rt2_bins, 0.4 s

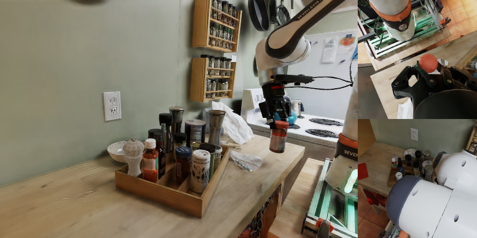R 226 16 153, -34 18 -92, 43 90 2, 56. Camera 59 753 327, 66 -71 -24, -73 -69 3

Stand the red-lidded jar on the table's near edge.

0 125 123 110 128 128 128 210
